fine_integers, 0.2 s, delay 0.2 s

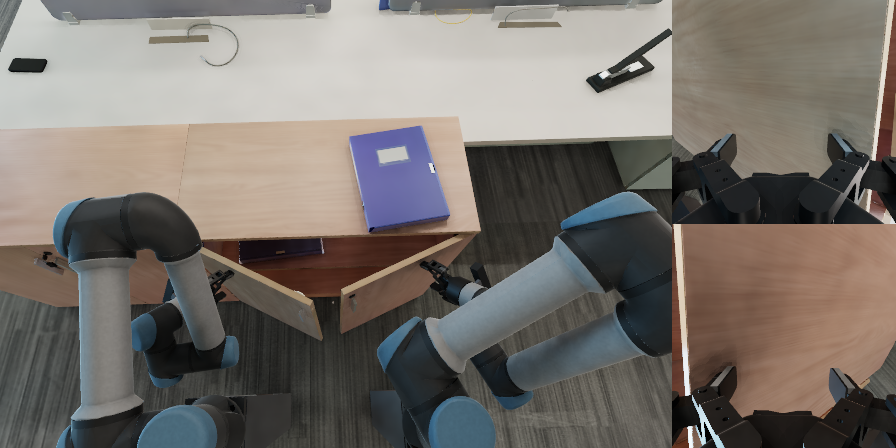R 385 -315 325, 57 47 -67, -52 -43 -74, 85. L 376 288 324, 58 -50 -65, 50 -42 76, 85. Camera 76 -34 1442, 40 -1 -92, -3 -100 -1
38510,-31512,32492,-21287,10004,-4348,8461,37641,28819,32432,21011,9729,4433,8469

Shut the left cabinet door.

40656,-30488,32402,-20903,10298,-4630,8477,39978,27315,32167,20618,10155,4752,8492
